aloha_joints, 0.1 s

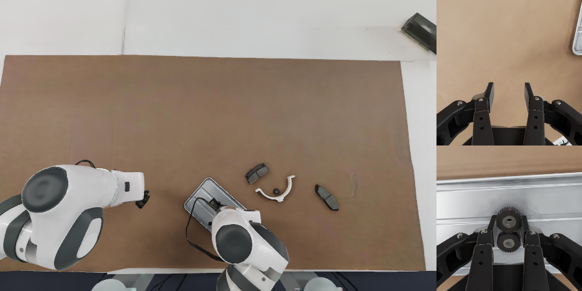R joints 23 8 24 -136 -6 144 97, 337 -28 18, 0 0 -100, -69 -72 0, 32. L joints -23 -10 0 -141 -7 130 26, 420 248 99, -7 -7 -99, -65 -76 10, 45. Camera 472 11 764, 13 -2 -99, 1 -100 2
[-0.398, -0.172, 0.004, -2.462, -0.117, 2.269, 0.458, 0.51, 0.398, 0.146, 0.417, -2.374, -0.108, 2.512, 1.693, 0.36]

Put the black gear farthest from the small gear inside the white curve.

[-0.398, -0.172, 0.004, -2.462, -0.117, 2.269, 0.458, 0.50, 0.392, 0.122, 0.421, -2.376, -0.089, 2.491, 1.678, 0.00]
